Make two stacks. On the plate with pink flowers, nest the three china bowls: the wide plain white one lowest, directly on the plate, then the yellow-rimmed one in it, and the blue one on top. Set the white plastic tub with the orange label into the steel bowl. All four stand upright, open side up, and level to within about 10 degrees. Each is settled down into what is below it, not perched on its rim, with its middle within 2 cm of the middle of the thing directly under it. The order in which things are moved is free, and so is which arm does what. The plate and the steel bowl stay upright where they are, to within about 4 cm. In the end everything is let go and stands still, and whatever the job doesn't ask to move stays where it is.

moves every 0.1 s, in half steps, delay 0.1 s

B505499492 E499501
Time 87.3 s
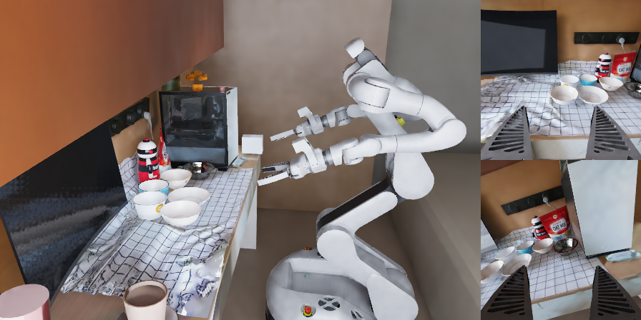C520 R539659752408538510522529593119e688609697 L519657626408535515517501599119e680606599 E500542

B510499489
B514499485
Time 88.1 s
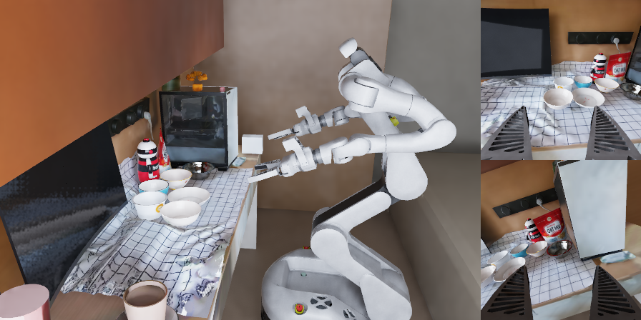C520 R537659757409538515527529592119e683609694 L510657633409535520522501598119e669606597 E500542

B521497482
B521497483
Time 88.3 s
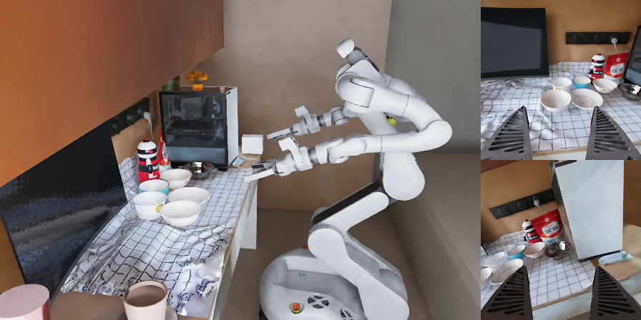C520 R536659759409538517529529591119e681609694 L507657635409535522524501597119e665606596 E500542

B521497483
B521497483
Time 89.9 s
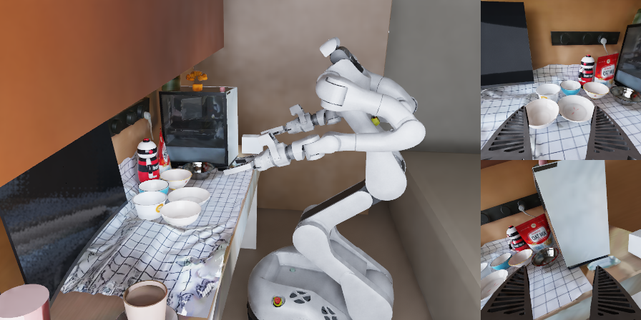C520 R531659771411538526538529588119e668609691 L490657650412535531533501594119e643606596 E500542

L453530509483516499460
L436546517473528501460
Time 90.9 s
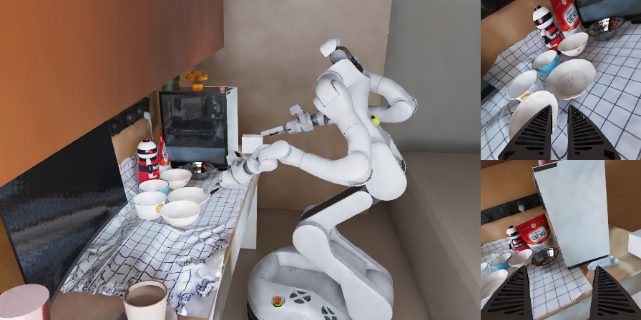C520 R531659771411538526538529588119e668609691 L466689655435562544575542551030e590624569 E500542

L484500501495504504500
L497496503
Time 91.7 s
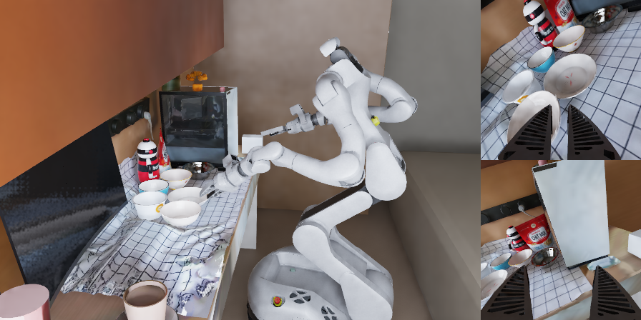C520 R531659771411538526538529588119e668609691 L463691656436563544576545546030e584624568 E500542

hold
L484518503
L469538508
L458544501
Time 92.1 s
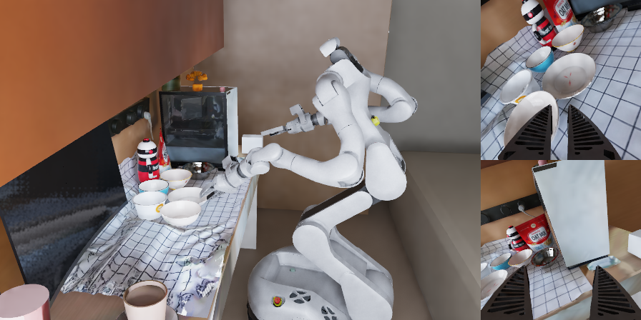C520 R531659771411538526538529588119e668609691 L462694657437563544577544546030e582625569 E500542

L459542497
L470534493
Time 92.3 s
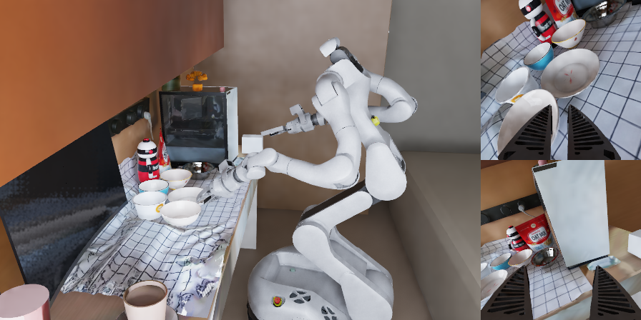C520 R531659771411538526538529588119e668609691 L458699657437563544577545546030e579627570 E500542

L480524492
L489512493500500500471
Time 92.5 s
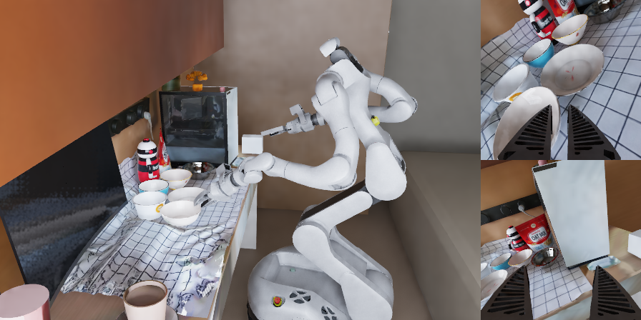C520 R531659771411538526538529588119e668609691 L456702657436563544577545546030e577628571 E500542

L494504496502500499471
L497502499502500499490
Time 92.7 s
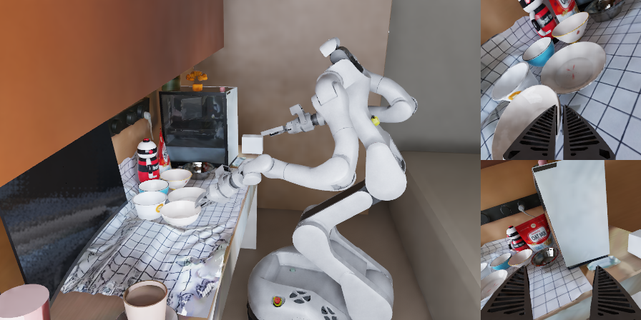C520 R531659771411538526538529588119e668609691 L455703656436563544577545546008e577628571 E500542

L498500501500500500495
L500500500499500498495
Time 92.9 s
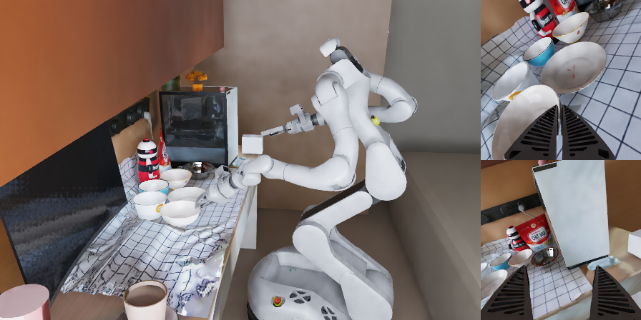C520 R531659771411538526538529588119e668609691 L455703656436563545577545546006e577628571 E500542

L500500500499500498495
L508476493
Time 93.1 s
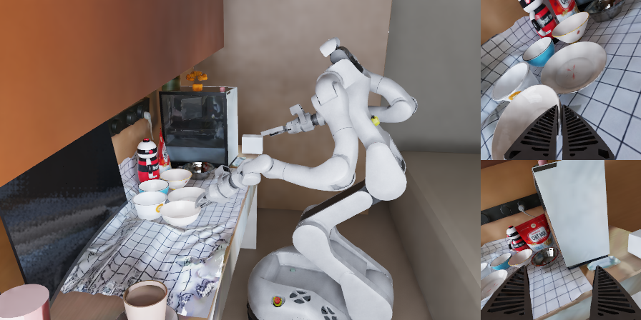C520 R531659771411538526538529588119e668609691 L455703656437563545577545546006e577628571 E500542

L518450485
L520422504500502500495
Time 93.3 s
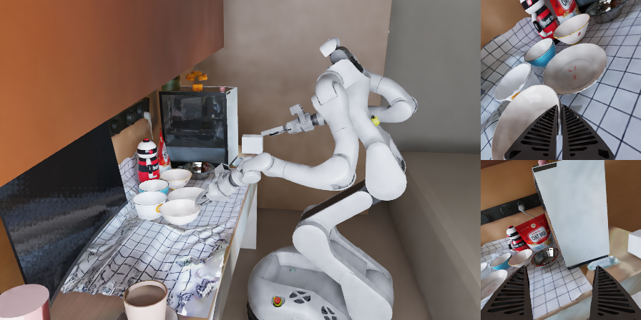C520 R531659771411538526538529588119e668609691 L455699655436563544577545546006e577627570 E500542

L523410526501506497495
L514418561500510500495
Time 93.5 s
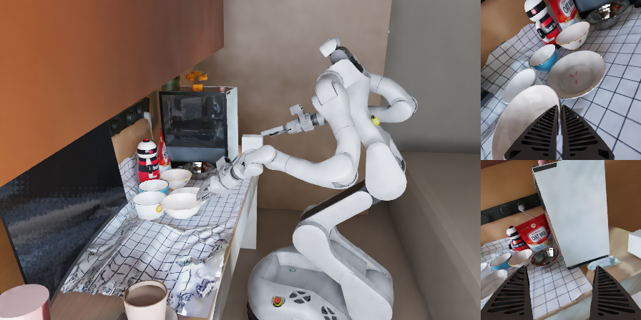C520 R531659771411538526538529588119e668609691 L457691656437563545577544546006e578625569 E500542

L510436585498512501495
L502458607501514502495
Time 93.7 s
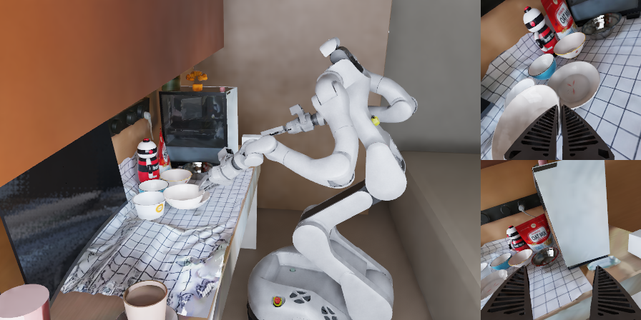C520 R531659771411538526538529588119e668609691 L459685663439564547579544543006e574624569 E500542

L494472616501514504495
L489496613499512504495
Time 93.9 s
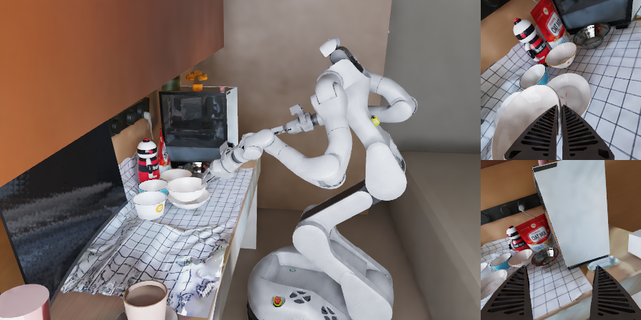C520 R531659771411538526538529588119e668609691 L461683675443564551582543538006e567626571 E500542

L483510607500510506495
L480526572500506506495
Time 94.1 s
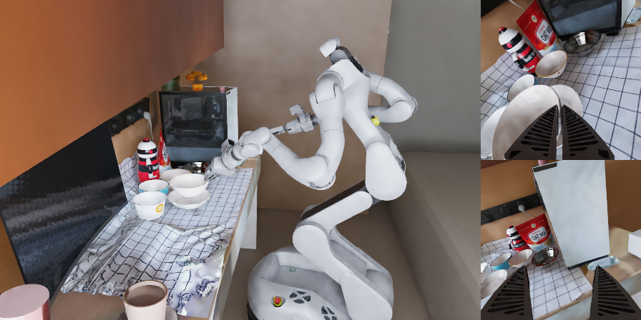C520 R531659771411538526538529588119e668609691 L463685687446564554584542534006e559629575 E500542

L482534546
L487518523
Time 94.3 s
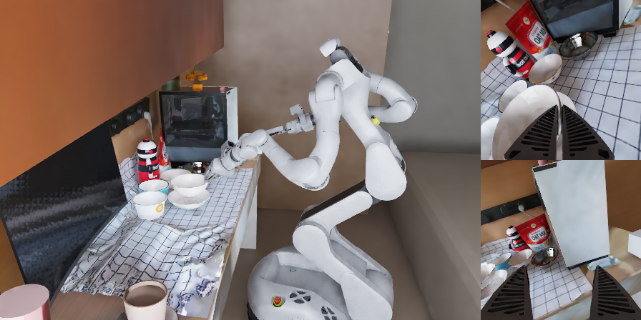C520 R531659771411538526538529588119e668609691 L462689694446564555584543532006e554632579 E500542

L490498508
L489492499
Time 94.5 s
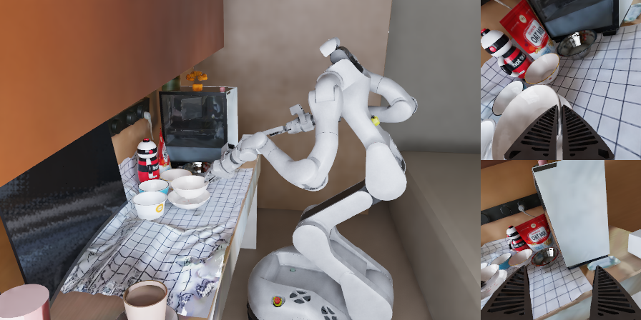C520 R531659771411538526538529588119e668609691 L461692696446564555584544532006e553633581 E500542

L493494498
L494494500
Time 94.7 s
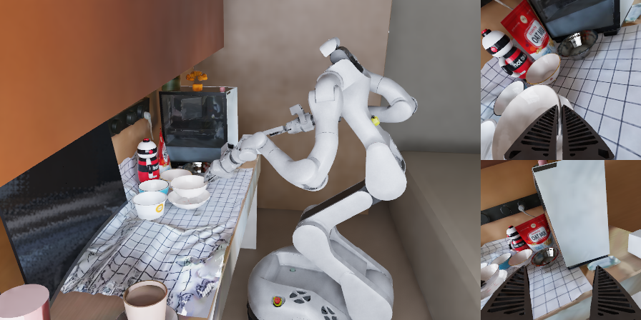C520 R531659771411538526538529588119e668609691 L461691696446564555584544532006e553633581 E500542

L494494500
L496496499
hold
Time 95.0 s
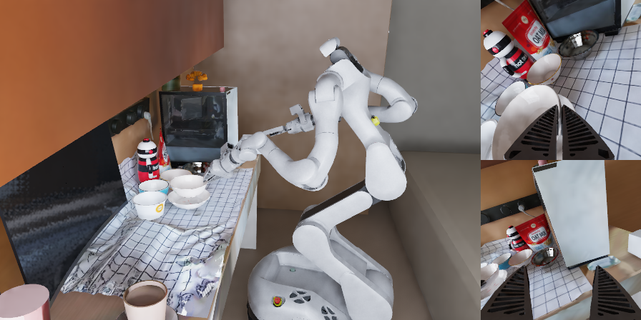C520 R531659771411538526538529588119e668609691 L461691696445563555584544533006e553633581 E500542

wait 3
L499522498
L499544498
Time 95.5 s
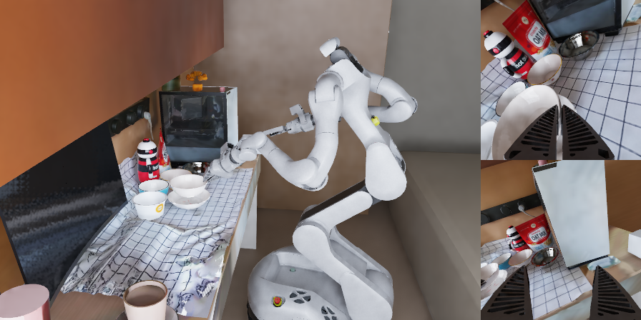C520 R531659771411538526538529588119e668609691 L460691696445563555583545533006e553633581 E500542

L506552500
L504546501
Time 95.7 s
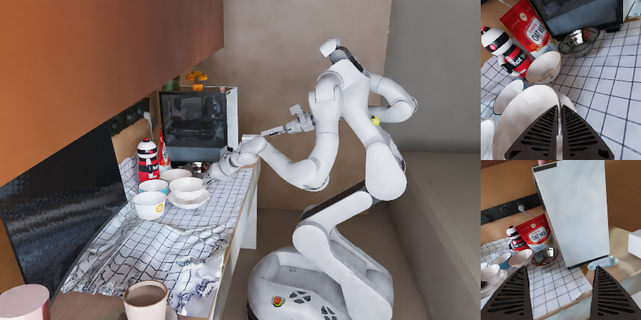C520 R531659771411538526538529588119e668609691 L460695696444563555583545533006e554634581 E500542

L504532501
L504524501
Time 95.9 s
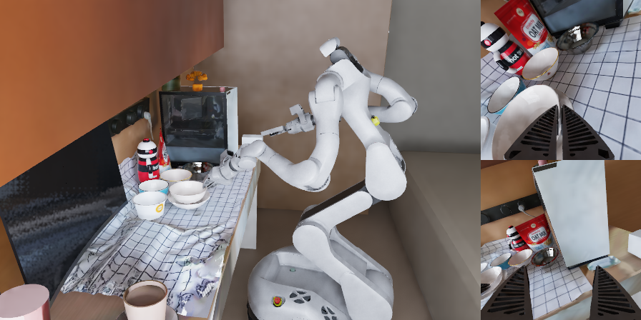C520 R531659771411538526538529588119e668609691 L460699696445563555583545533006e555635582 E500542

L500512500499502498519
L497504497499502498519
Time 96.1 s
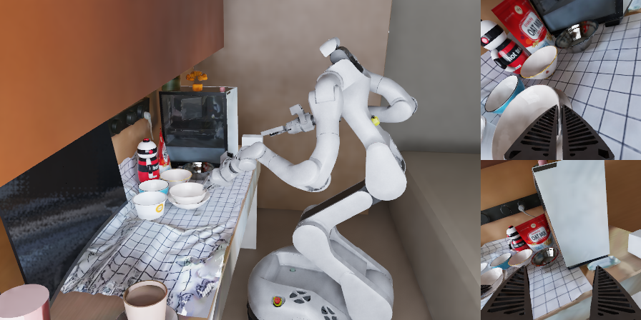C520 R531659771411538526538529588119e668609691 L460701696445563555583545533008e555635582 E500542

L499490498499500498514
L507488502
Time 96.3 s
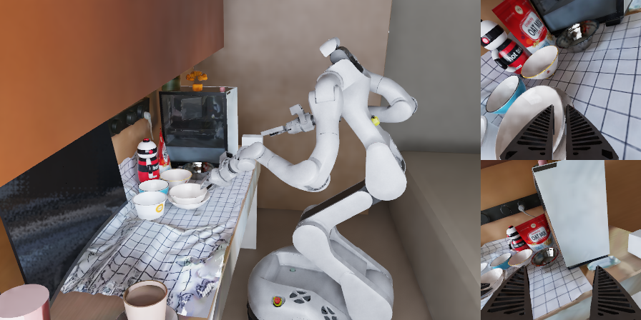C520 R531659771411538526538529588119e668609691 L459700695444563555583545532023e555635582 E500542

L517464513501500497507
L526444521501502497507
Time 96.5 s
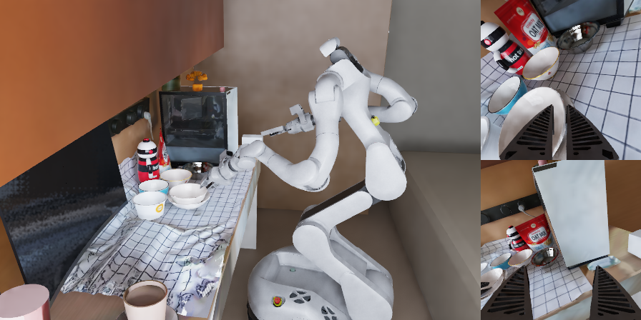C520 R531659771411538526538529588119e668609691 L459698696444563555583545532025e554635582 E500542

L500450557500514500500
L471466590497524505500
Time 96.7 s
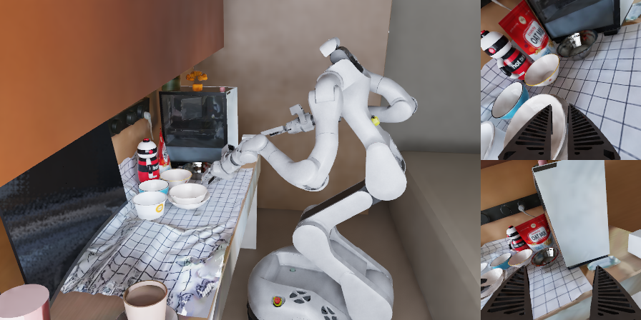C520 R531659771411538526538529588119e668609691 L461692700446563556584545531029e552634583 E500542

L444466609497536511500
L432464620498542513500
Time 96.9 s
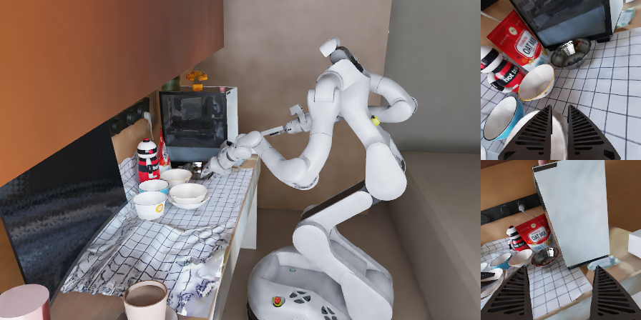C520 R531659771411538526538529588119e668609691 L459690710451562561586546521029e543633587 E500542

L434480604499534511500
L443492589501524508500
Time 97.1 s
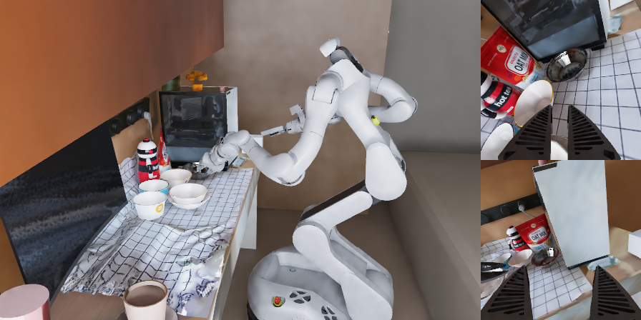C520 R531659771411538526538529588119e668609691 L453689721458561567586550508029e533631593 E500542

L470496550499512504500
L489494516
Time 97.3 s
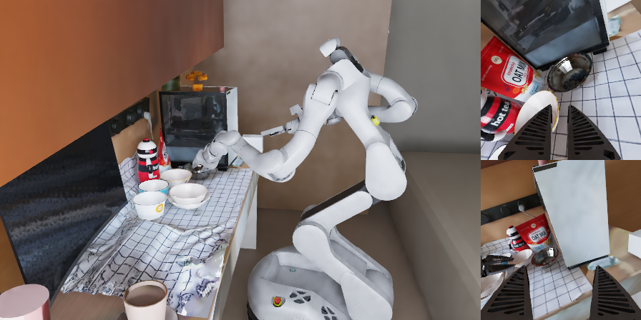C520 R531659771411538526538529588119e668609691 L448688729461560570585553502029e527630598 E500542

hold
L506508498
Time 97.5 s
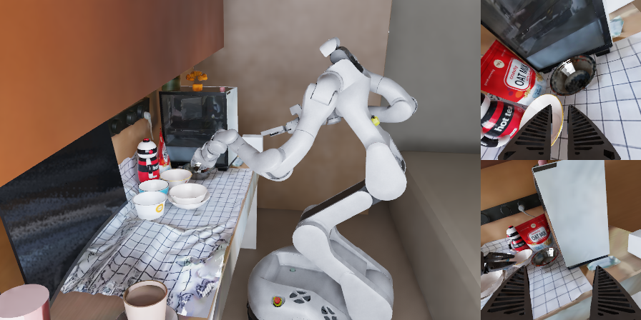C520 R531659771411538526538529588119e668609691 L447687730461559570585553502029e526630599 E500542

L506506500
L506506500
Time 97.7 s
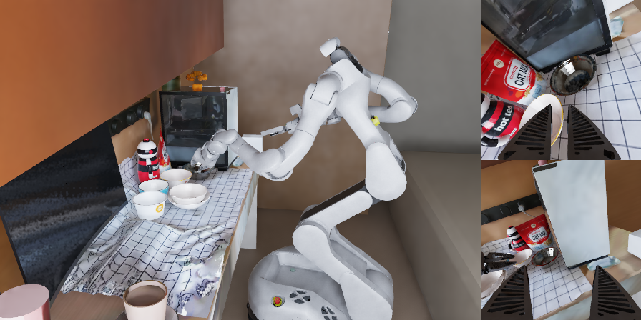C520 R531659771411538526538529588119e668609691 L447687730461559570585553502029e526630599 E500542

L504504499
hold
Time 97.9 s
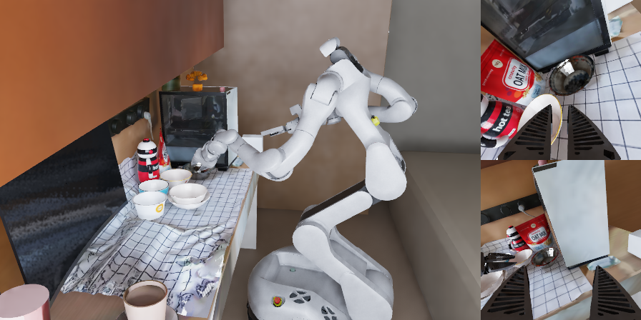C520 R531659771411538526538529588119e668609691 L448688730462560570585553501029e526630599 E500542

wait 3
L489520512
L478538522
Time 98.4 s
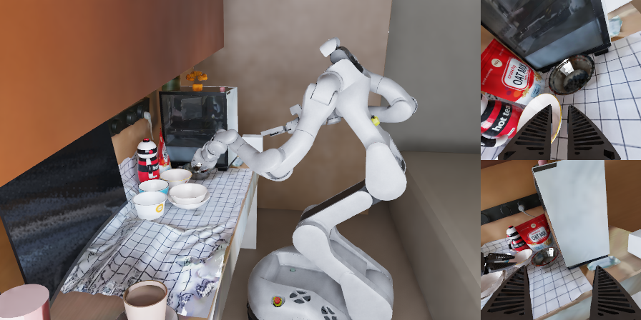C520 R531659771411538526538529588119e668609691 L448689731462560570585552501029e526630600 E500542

L468542523
L465540520
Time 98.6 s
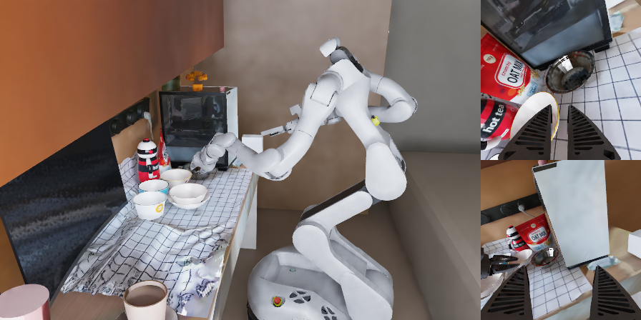C520 R531659771411538526538529588119e668609691 L446694732462561570585552501029e525631603 E500542

L473532513
L479522507
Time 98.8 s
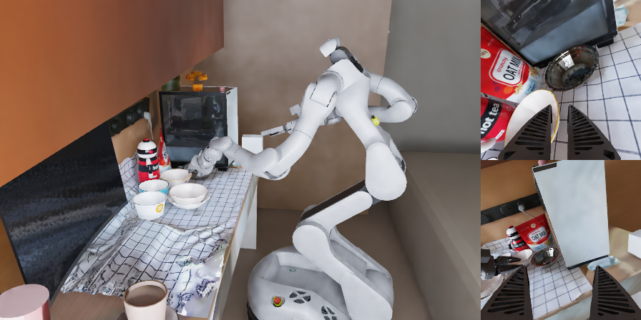C520 R531659771411538526538529588119e668609691 L443698734462561570585552501029e524632606 E500542

L488508502501500502471
L494500502501500502471
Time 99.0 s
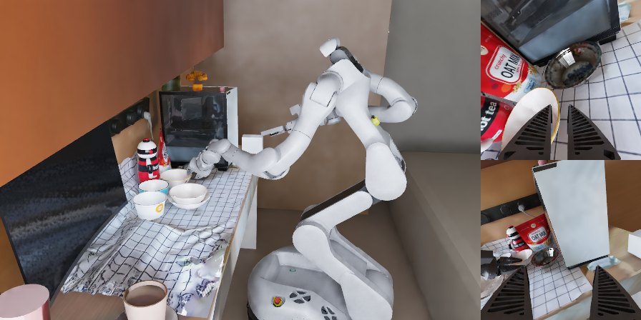C520 R531659771411538526538529588119e668609691 L441700734462561570585552501020e523632607 E500542

L497496503501500502490
L497498503
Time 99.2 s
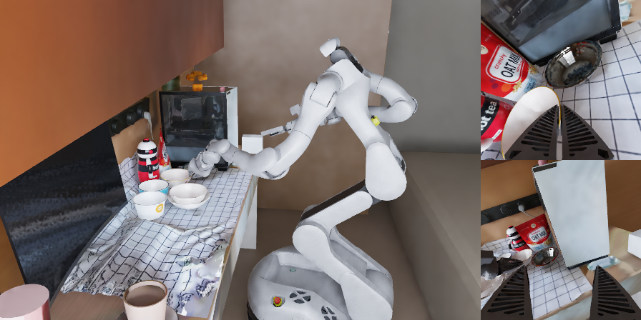C520 R531659771411538526538529588119e668609691 L441700734462561570585552501005e523632607 E500542

L496498501
hold
L504464494500498500496
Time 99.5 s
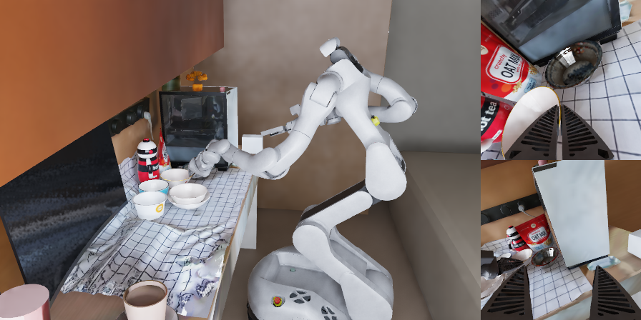C520 R531659771411538526538529588119e668609691 L441700734462560570585552501005e523632607 E500542

L511430488
L520406470500490500496
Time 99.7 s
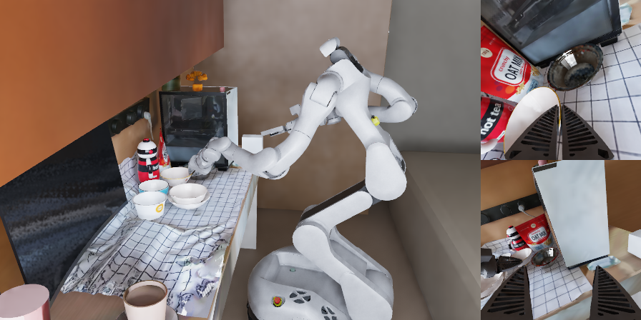C520 R531659771411538526538529588119e668609691 L441695734461560570585553502005e523631606 E500542

L528398457502482499496
L545430422501476497496
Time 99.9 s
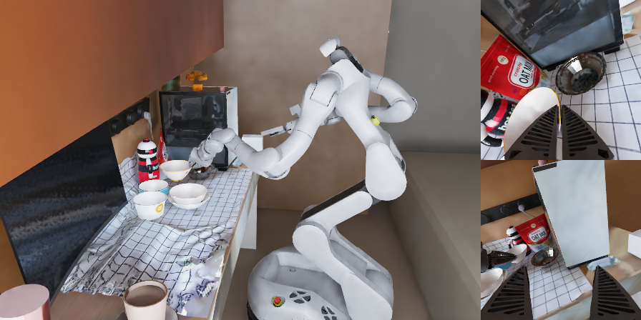C520 R531659771411538526538529588119e668609691 L442684731458559568585553506005e525631602 E500542

L557464388499472498496
L566502370497470497496
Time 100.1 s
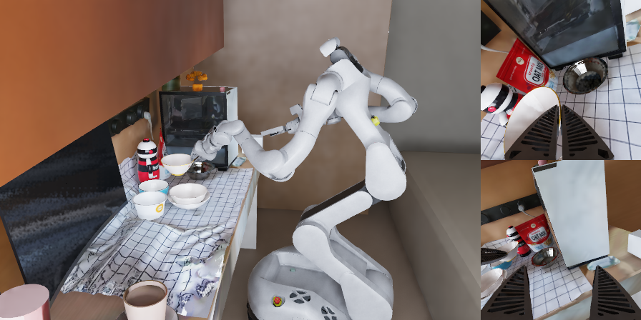C520 R531659771411538526538529588119e668609691 L446676722451559565583553515005e530631596 E500542

L569518367497470497496
L562540390499478496496
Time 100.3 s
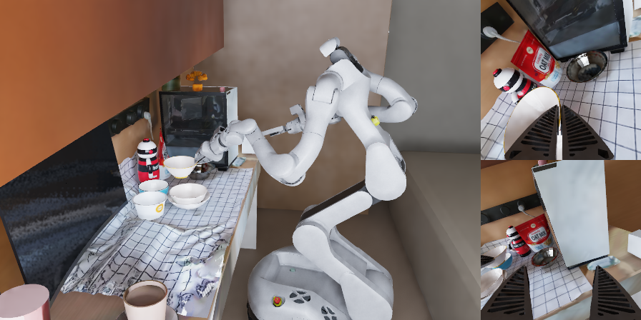C520 R531659771411538526538529588119e668609691 L451674709444559559581553524005e539632589 E500542

L554554416499486496496
L536540456499494496496
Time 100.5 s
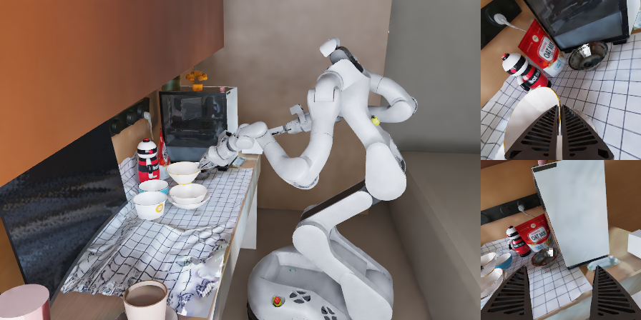C520 R531659771411538526538529588119e668609691 L455678698440559554579553530005e548633583 E500542

L519518487
hold
